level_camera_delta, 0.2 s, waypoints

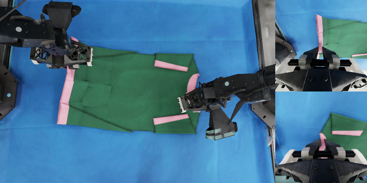R 215 777 137, -5 100 0, -97 -4 -24, 14. L -176 675 228, -1 100 2, 100 1 -2, 11. Camera 792, 3 98 22, 100 -3 0

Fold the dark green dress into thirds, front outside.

R505507502500501496486 L550456498501501502489
